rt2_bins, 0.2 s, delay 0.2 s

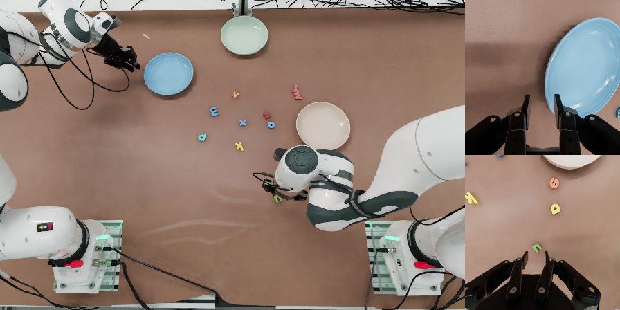R 147 -117 68, 0 0 -100, -31 -95 0, 44. L 649 429 74, -2 -44 -90, 0 -90 44, 31. Camera -50 26 1044, 33 2 -94, 0 -100 -2

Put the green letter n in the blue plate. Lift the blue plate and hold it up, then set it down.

0 128 128 128 128 128 128 130 128 128 128 128 128 128 165
